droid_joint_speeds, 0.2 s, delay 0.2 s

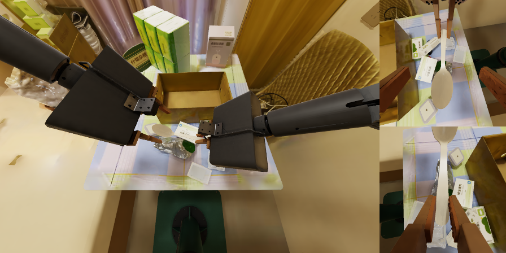R joints 78 78 127 118 5 3 -74, 438 -31 209, 11 62 -78, 98 -17 0, 12. L joints -104 72 57 -119 -16 -38 -91, 455 66 265, -11 -62 -78, -98 18 -1, 72. Base. Head 0 66. Camera 346 -1 494, 41 0 -91, 0 -100 0

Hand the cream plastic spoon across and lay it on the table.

[-0.03, -0.28, -0.28, -0.10, -0.37, -0.16, 0.57, 0.91, 0.00, 0.00, 0.00, 0.00, 0.00, 0.00, 0.00, 0.01, 0.000, 0.000, 0.00, 0.00, 0.00]
